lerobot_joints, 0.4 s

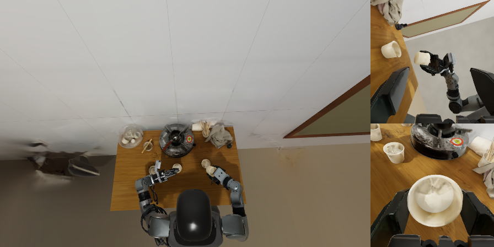R joints -3 -17 -4 -24 -8 24 55, 256 -110 109, 59 63 -50, 76 -65 8, 53. L joints -24 25 21 7 -46 82 -65, 250 84 163, 34 -94 8, -28 -2 96, 82. Camera 63 34 1166, 42 0 -91, -1 -100 -1
{"right_j1.pos": -2.6, "right_j2.pos": -17.4, "right_j3.pos": -3.9, "right_j4.pos": -24.1, "right_j5.pos": -7.8, "right_j6.pos": 24.2, "right_j7.pos": 54.8, "right_grip.pos": 64, "left_j1.pos": -23.7, "left_j2.pos": 24.7, "left_j3.pos": 21.1, "left_j4.pos": 7.5, "left_j5.pos": -46.3, "left_j6.pos": 82.2, "left_j7.pos": -64.7, "left_grip.pos": 100}

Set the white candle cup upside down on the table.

{"right_j1.pos": 0.9, "right_j2.pos": -8.8, "right_j3.pos": -0.2, "right_j4.pos": -13.2, "right_j5.pos": -4.3, "right_j6.pos": -6.9, "right_j7.pos": 50.1, "right_grip.pos": 32, "left_j1.pos": -27.4, "left_j2.pos": 23.2, "left_j3.pos": 14.7, "left_j4.pos": 16.7, "left_j5.pos": -47.4, "left_j6.pos": 78.6, "left_j7.pos": -68.4, "left_grip.pos": 100}
